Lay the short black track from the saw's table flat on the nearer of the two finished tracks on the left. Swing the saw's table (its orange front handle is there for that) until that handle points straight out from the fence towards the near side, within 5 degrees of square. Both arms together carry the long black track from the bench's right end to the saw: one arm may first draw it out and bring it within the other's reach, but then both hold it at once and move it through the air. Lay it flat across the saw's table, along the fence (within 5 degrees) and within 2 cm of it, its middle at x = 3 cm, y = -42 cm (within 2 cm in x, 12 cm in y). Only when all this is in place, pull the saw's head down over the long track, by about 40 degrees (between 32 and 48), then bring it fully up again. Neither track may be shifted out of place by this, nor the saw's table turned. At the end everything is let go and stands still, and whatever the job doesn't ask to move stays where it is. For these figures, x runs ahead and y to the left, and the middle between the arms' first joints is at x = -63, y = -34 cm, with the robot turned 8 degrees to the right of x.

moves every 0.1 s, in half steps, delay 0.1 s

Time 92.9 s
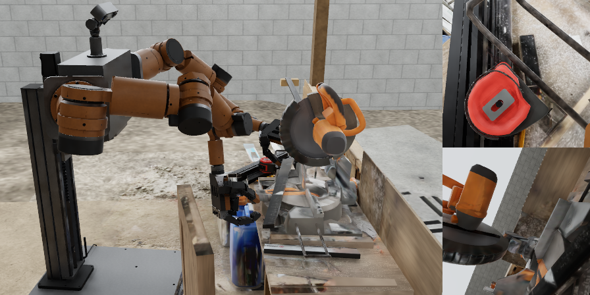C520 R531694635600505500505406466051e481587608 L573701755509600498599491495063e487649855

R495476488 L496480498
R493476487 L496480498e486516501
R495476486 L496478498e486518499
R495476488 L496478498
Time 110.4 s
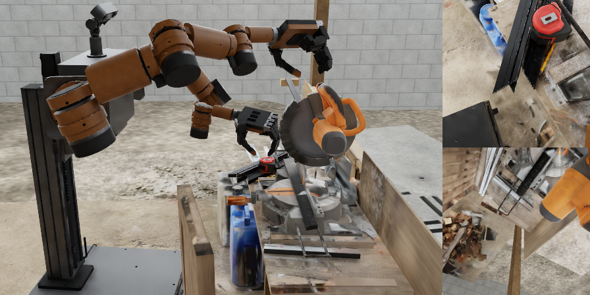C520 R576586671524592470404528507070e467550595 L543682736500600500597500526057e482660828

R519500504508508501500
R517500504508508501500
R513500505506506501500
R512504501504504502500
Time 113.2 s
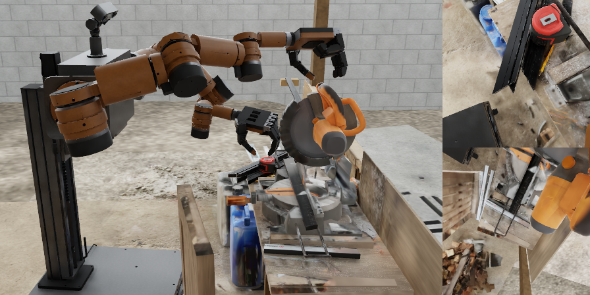C520 R587590672516597484406520527070e470559606 L543682736500600500597500526057e486656828

hold
hold
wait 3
R502512498
R504524496
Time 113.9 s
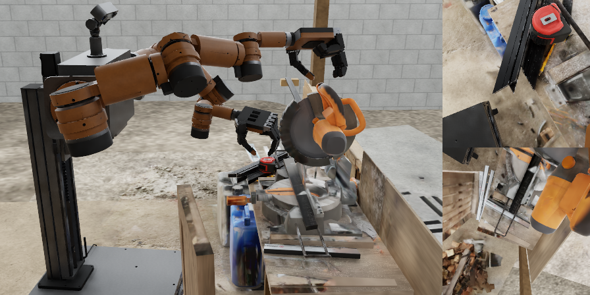C520 R587590672516597484406520527070e471559606 L543682736500600500597500526057e486656828

R503526494
R503526494
R505524493
R505524493498500500496
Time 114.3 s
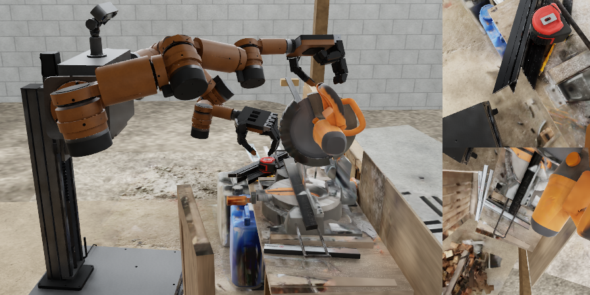C520 R588596670516597484406520527070e473561604 L543682736500600500597500526057e486656828

R504526496
R504526496
R504522496
R504516496500500500491
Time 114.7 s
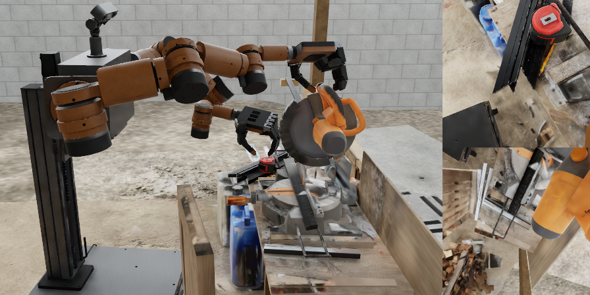C520 R589601670516597483406520527065e474563602 L543682736500600500597500526057e486656828

R502512498500500500491
R502506498500500500489
R500502500500500500489
R500500500
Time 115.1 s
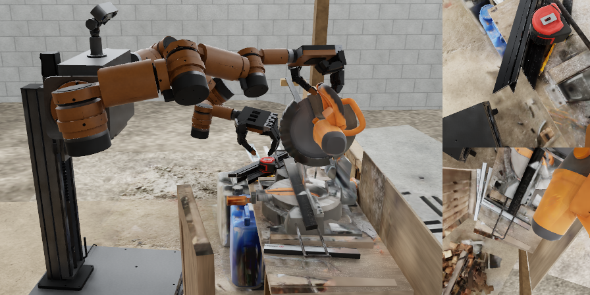C520 R589603669516597483406520527044e475564602 L543682736500600500597500526057e486656828

hold
hold
R500500500500500500490
R500500500500500500490
hold
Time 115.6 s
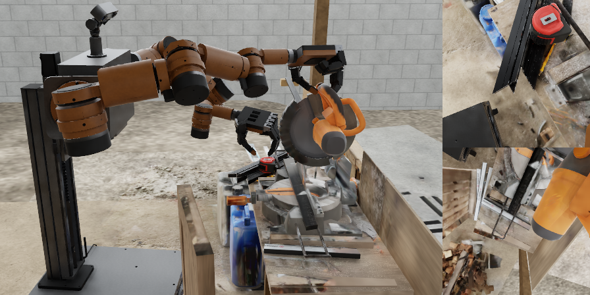C520 R589603669516597483406520527035e475564602 L543682736500600500597500526057e486656828

hold
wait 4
R488502499500500498500
R476506498499500494500
R474508499
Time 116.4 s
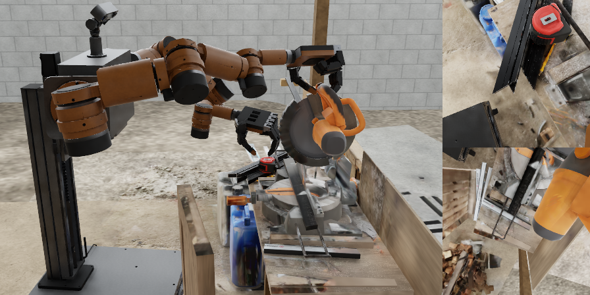C520 R587604669517597483406522528035e474562601 L543682736500600500597500526057e486656828

R474508499500500496500
R484504500
R484506500500498496500
R478508500501500494500
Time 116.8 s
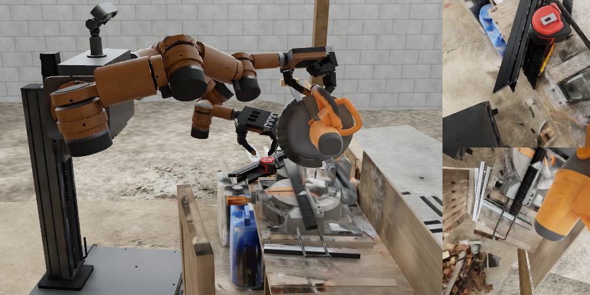C520 R582605669521596483407525527035e473559597 L543682736500600500597500526057e486656828

R476510498500500496500
R474510499500498496500
R474510499499500494500
R474510499499500494500
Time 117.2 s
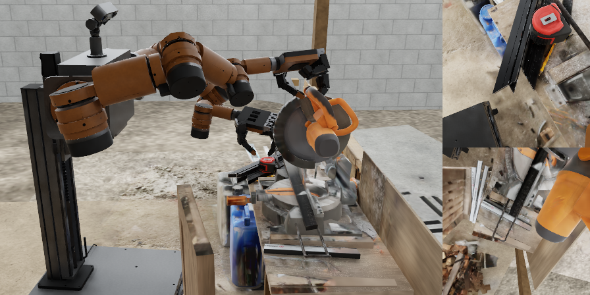C520 R577607669525596484408528527035e473558595 L543682736500600500597500526057e486656828

R482506500
R484508500500500498500
R478510500500500496500
R476512500499500494500
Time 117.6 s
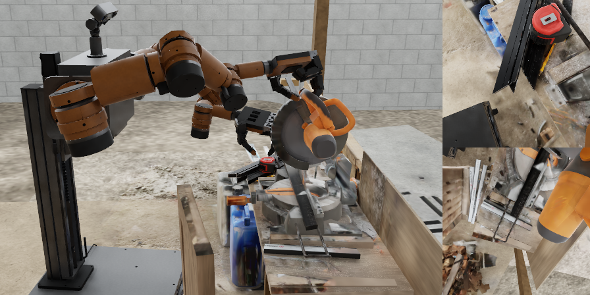C520 R572609668528595483409532527035e472557594 L543682736500600500597500526057e486656828

R476512498501500494500
R474514499500500496500
R476514498500500496500
R482510500
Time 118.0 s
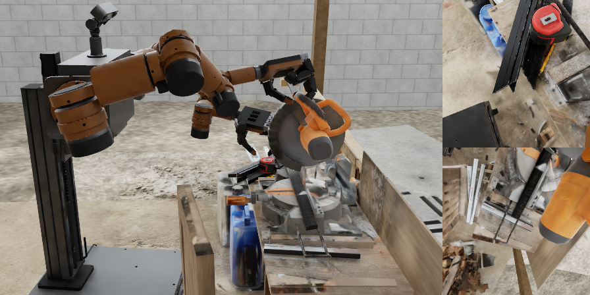C520 R567611668532593484411535528035e472556594 L543682736500600500597500526057e486656828

R482510500500500496500
R478514500499500494500
R478516500499500494500
R478516500499500494500
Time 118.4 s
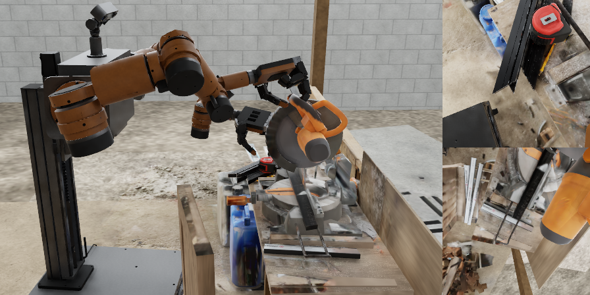C520 R563613668535592484412539528035e472557595 L543682736500600500597500526057e486656828

R476516500500500496500
R476516498500498496500
R484512500
R486514499500500496500
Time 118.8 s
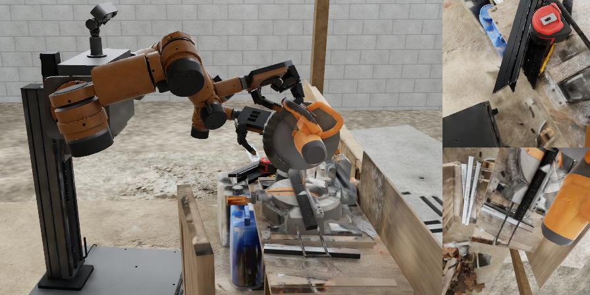C520 R558616668539591484413542527034e472558597 L543682736500600500597500526057e486656828

R480518500501500494500
R478520500500500496500
R478520500500500496500
R478518500499500494500
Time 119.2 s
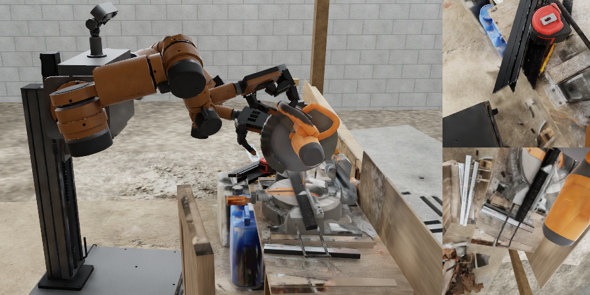C520 R554620668542589484415545528034e473561599 L543682736500600500597500526057e486656828

R478520500
R484516500500500498500
R484514500502500496500
R482518500499500494500
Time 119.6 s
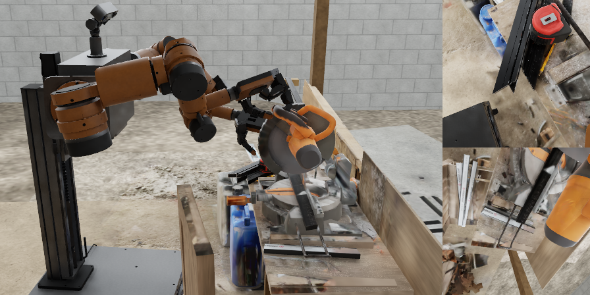C520 R550623668545588484417548528035e474564601 L543682736500600500597500526057e486656828

R482522500499500494500
R482520500
R484516500500498498500e499510514
R488514501500498496500
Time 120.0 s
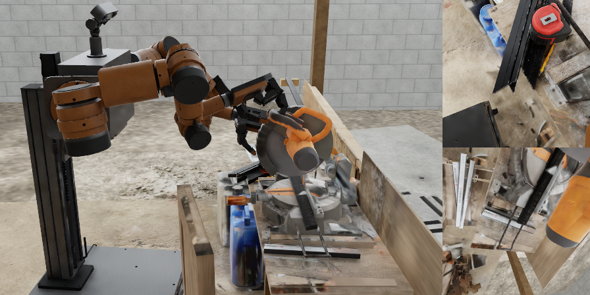C520 R546627667549586485419551528034e475567604 L543682736500600500597500526057e486656828

R488514501
R488514499500500498500
R492508499
R494508501500500498500
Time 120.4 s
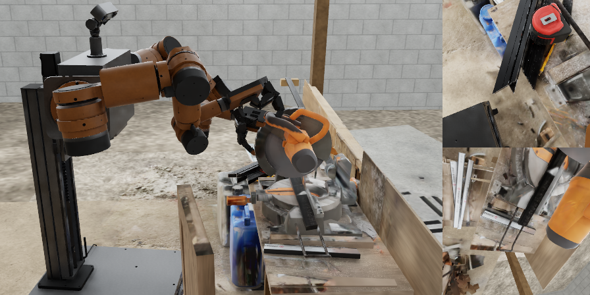C520 R544629667551585485420553528034e475570607 L543682736500600500597500526057e486656828

R492510501
R492510501500500498500
R494508501
R494508501
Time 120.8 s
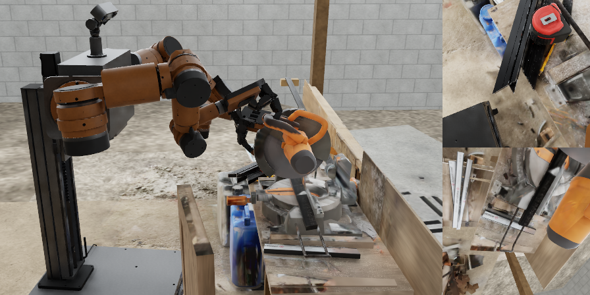C520 R542631667552584485421554528034e476572608 L543682736500600500597500526057e486656828

R494508499500500498500
R496506498
R496506500
R496506500
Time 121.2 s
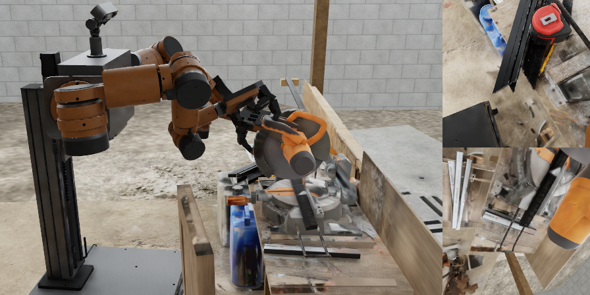C520 R541632667553583485421555528034e476573609 L543682736500600500597500526057e486656828

R496506500
R496504500500500498500
R496504500
R498504500
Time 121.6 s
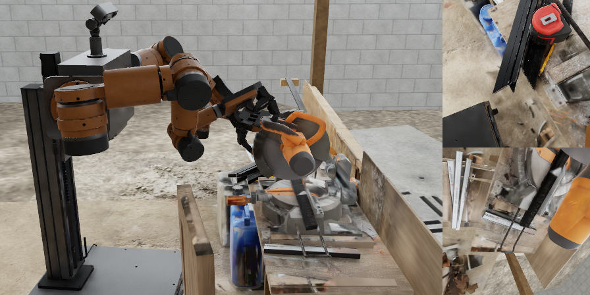C520 R540633667554583485422556528034e476575610 L543682736500600500597500526057e486656828

R498504500
R496504500
R496504500500500498500
R496504500
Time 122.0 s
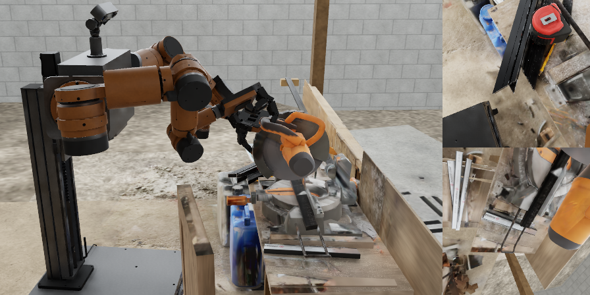C520 R540634667554583485422556528034e476575610 L543682736500600500597500526057e486656828

R496506500
R498504498
R498504500
hold
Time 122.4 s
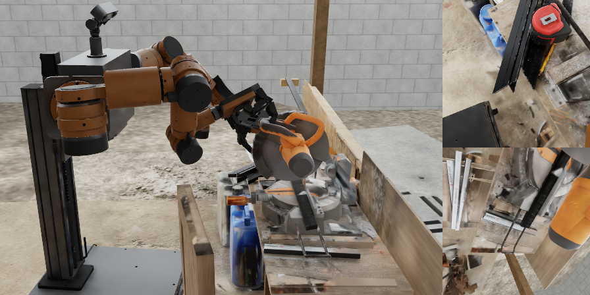C520 R539635667555582485422557528034e476576611 L543682736500600500597500526057e486656828

hold
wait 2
R508490499
R516482500500500504500
R518478500501500506500
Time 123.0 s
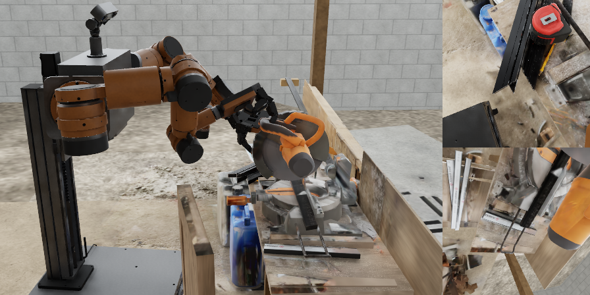C520 R540634667554583485422556528034e476575610 L543682736500600500597500526057e486656828

R518478500500500504500
R518478500500500504500
R510486499
R512486499500500504500
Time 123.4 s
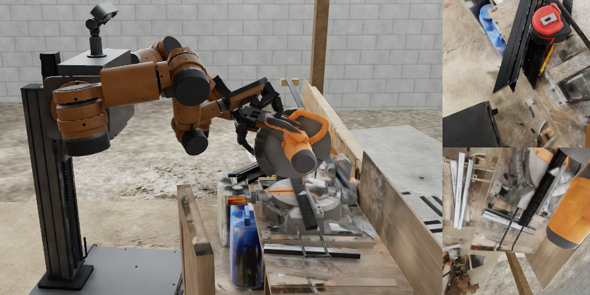C520 R544629668551585485420553528034e475570607 L543682736500600500597500526057e486656828

R518482500499500506500
R520478500
R520480500500500504500
R520480500501500506500
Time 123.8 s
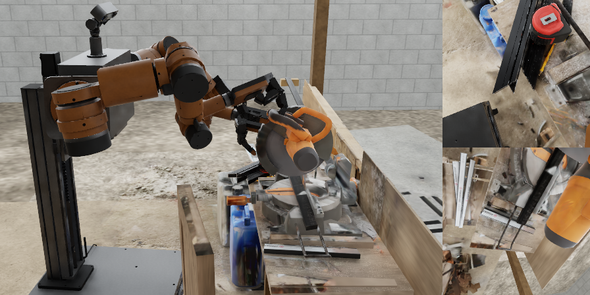C520 R548626668548587484418550527034e474566604 L543682736500600500597500526057e486656828

R520478500501500506500
R518480500501500506500
R520480500500502504500
R522480500498502504500
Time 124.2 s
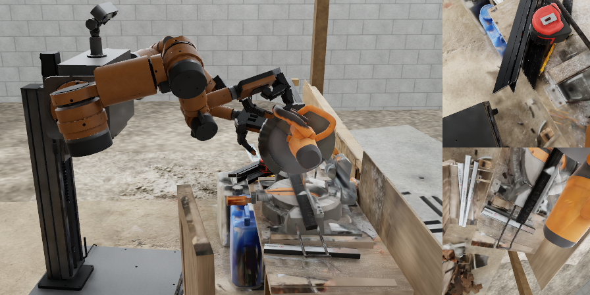C520 R552622668543589485416546527034e473561600 L543682736500600500597500526057e486656828

R522482500498500504500
R522482500500500504500
R522482500501500506500
R522482500
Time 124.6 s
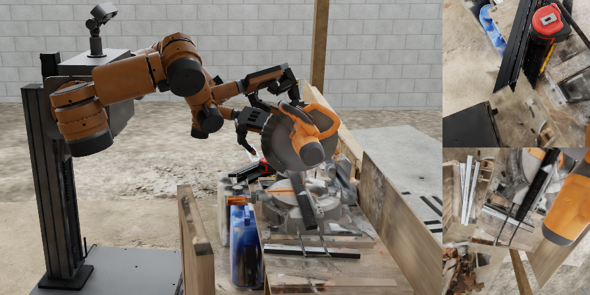C520 R557618668540590484414543527034e472559598 L543682736500600500597500526057e486656828

R522482500500500504500
R522484502501500506500
R522484502501500506500
R522486500
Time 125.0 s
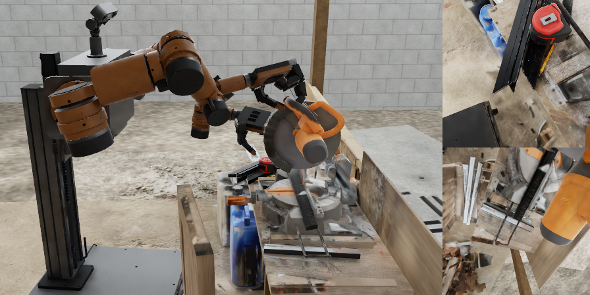C520 R562615668536592484412539527034e472557596 L543682736500600500597500526057e486656828

R524486500500500504500
R524486500501500506500
R524484500501500506500
R524484502499500506500
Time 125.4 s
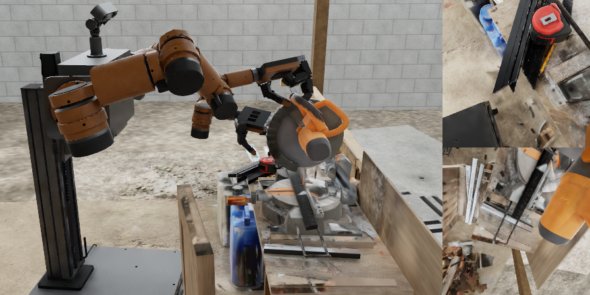C520 R567612668532593484410535527034e472556595 L543682736500600500597500526057e486656828

R524486502
R524488500500500504500
R524490500501500506500
R524488502501502506500
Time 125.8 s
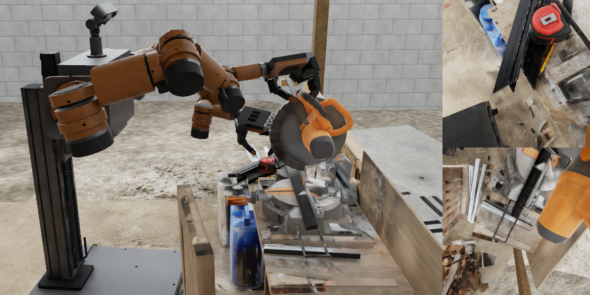C520 R572609669528595484409532527034e472556595 L543682736500600500597500526057e486656828

R526488501
R524488502500500504500
R524490502501500506500
R524490502501500506500
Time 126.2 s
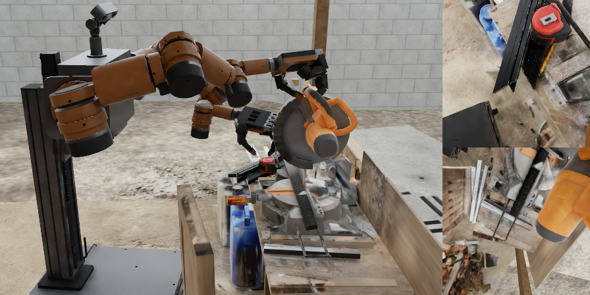C520 R578607669524596483408528527035e473558596 L543682736500600500597500526057e486656828

R524492502501500506500
R526492501500500504500
R526492501498500504500
R522492502501500506500
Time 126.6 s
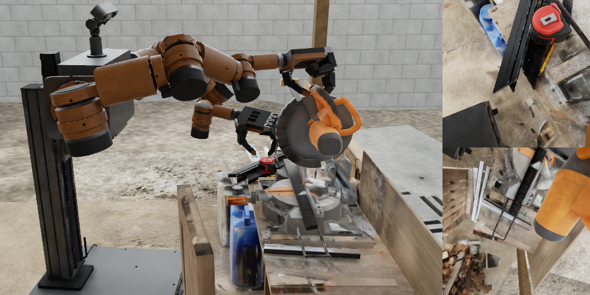C520 R583605669520596483407524527034e474560598 L543682736500600500597500526057e486656828

R522492502
R524494502500500504500
R514496501
R504498502
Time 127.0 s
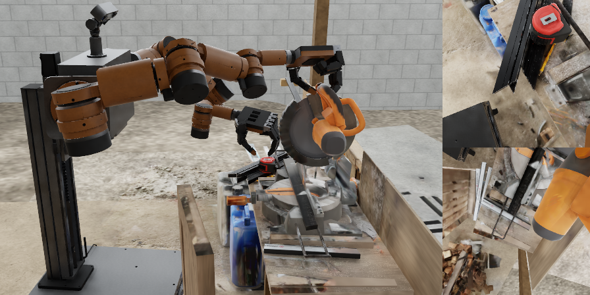C520 R588604669517597483406521527035e474563601 L543682736500600500597500526057e486656828

hold
R502500500500500500509
R500500500500500500509
hold
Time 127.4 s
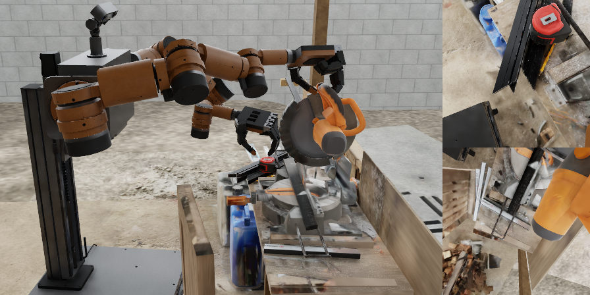C520 R589603669517597484406521527042e475563601 L543682736500600500597500526057e486656828

hold
hold
hold
R500500500500500500513
R500500500500500500513
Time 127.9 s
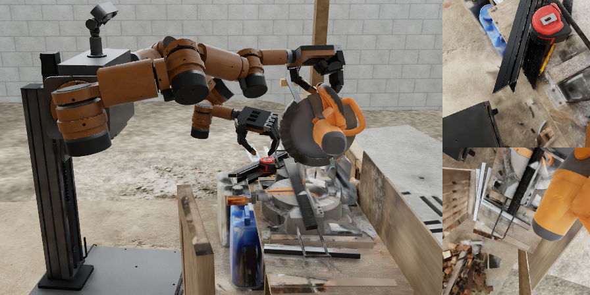C520 R589603669517597484406521527047e475563601 L543682736500600500597500526057e486656828

hold
hold
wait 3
R500488502500500500510
R498476504500500500510
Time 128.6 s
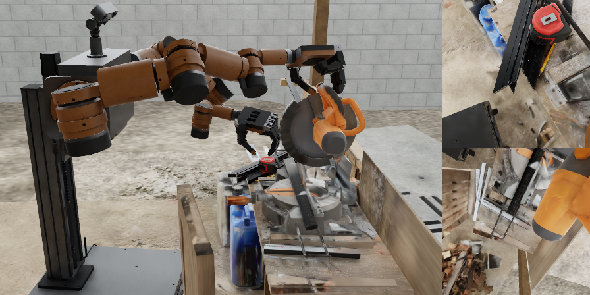C520 R589603669517597484406521527059e474563601 L543682736500600500597500526057e486656828

R496478504
R496478504
R494474503
R494472503
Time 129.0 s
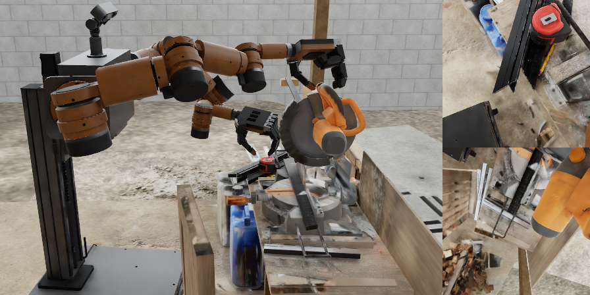C520 R588597670517597483406521527065e473561603 L543682736500600500597500526057e486656828

R494472505
R494472505
R494474503
R496486502
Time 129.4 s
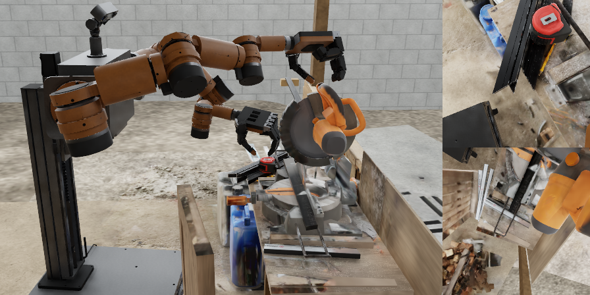C520 R587592670517597483406521527065e471558603 L543682736500600500597500526057e486656828

R491490495
R486488485
R484486482
R484486482
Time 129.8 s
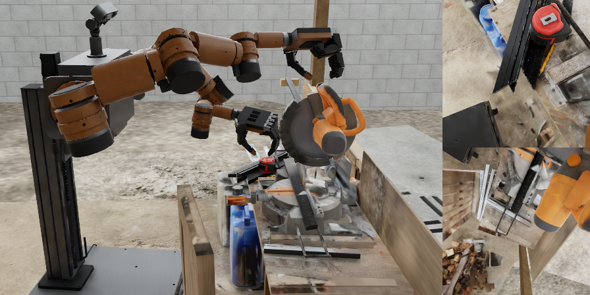C520 R584589669517597484406521527065e470555601 L543682736500600500597500526057e486656828

R484486484
R484486484
R484486484
R484488484
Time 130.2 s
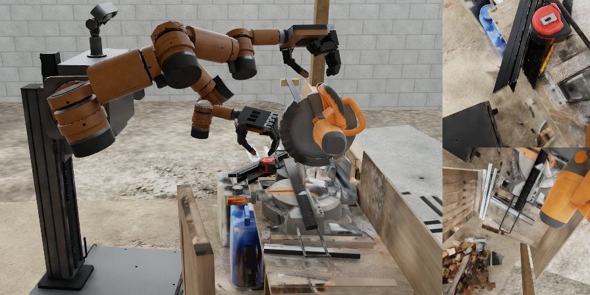C520 R581586665517597484406521527064e467551596 L543682736500600500597500526057e486656828

R486492485
R489494487
R491494487
R491494489
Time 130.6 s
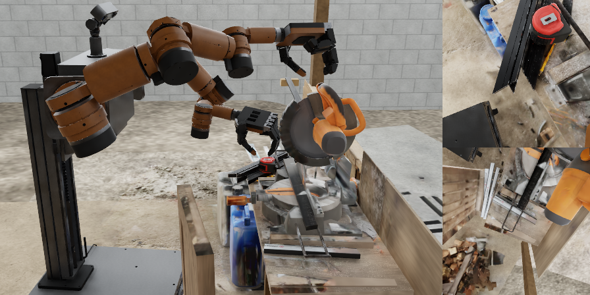C520 R578585662517597484406521527064e465547592 L543682736500600500597500526057e486656828

R491494491
R491496491
R493496491
R495496492
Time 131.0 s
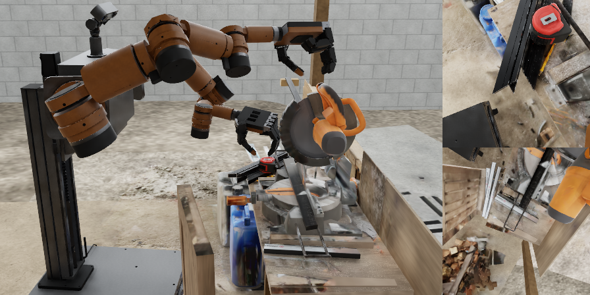C520 R576584660517597484406521527064e464546589 L543682736500600500597500526057e486656828

R495496494
R493498495
R495498494
R495496494
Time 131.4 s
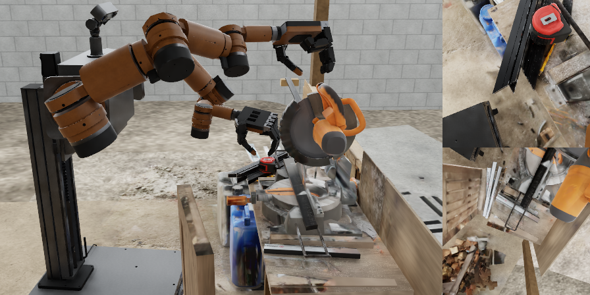C520 R575583659517597484406521527064e463544588 L543682736500600500597500526057e486656828

R496498496
R498498496
R498498496
R498498496
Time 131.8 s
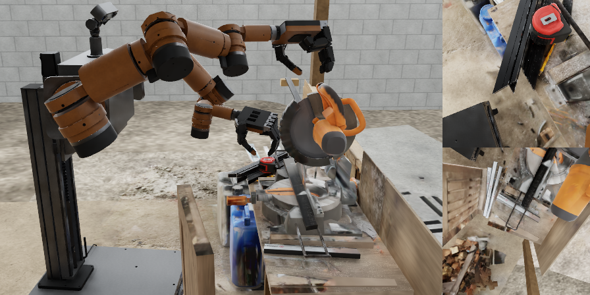C520 R574583658517597484406521527064e463544587 L543682736500600500597500526057e486656828

R498498496
R496498496
R496498496
R498498496
